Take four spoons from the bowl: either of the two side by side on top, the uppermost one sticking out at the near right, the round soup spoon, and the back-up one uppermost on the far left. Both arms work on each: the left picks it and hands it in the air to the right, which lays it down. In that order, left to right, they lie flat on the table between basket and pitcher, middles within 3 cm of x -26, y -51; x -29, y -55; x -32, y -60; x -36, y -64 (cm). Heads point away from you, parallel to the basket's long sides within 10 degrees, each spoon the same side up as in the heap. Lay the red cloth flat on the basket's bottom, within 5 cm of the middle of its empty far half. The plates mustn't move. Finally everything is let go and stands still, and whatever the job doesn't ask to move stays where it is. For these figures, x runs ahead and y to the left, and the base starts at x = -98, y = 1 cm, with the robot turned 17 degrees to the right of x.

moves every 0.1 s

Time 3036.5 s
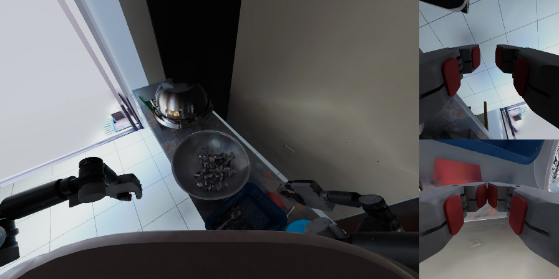C550 R606708328473588538435454561013e591612248 L398697314490599507403492478030e366596265 E500550

R506510500494502500500 L500506498e516497483
R505508500495501500500 L502506498
R505507500495501500500 L500504498500500500507
R503508500496501500500 L499505499
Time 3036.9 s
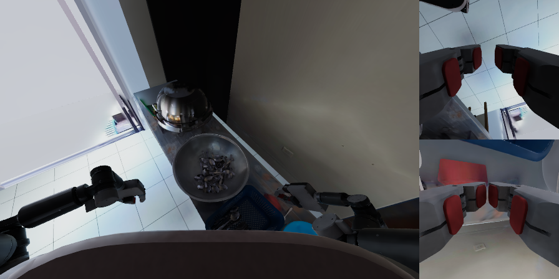C551 R605729325474590534437457565014e594620248 L395717313490599507403492479027e367610260 E500550

R501510499 L499506499
R501513499 L500508499500500500508e509508494
R501512499 L501507499e510508493
R500508499 L501505499
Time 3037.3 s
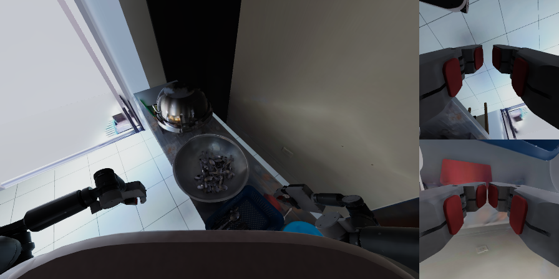C551 R605736325474591533438458566015e597620249 L395721313490599507403492479028e369613258 E500550

R499509499 L500506500500500500507
R500512499 L500507500
R499513498 L500507499
R499513499 L500508500
